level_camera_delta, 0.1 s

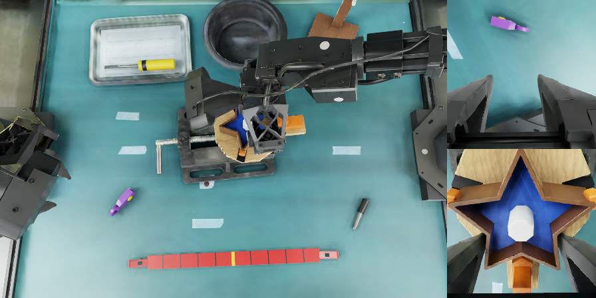R 54 569 183, 1 100 -1, -11 1 99, 59. L -266 492 53, 23 97 -11, -39 -1 -92, 40. Camera 674, -2 97 23, 100 2 0

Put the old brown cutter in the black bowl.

R499488501500500501459 L500500500500500500501
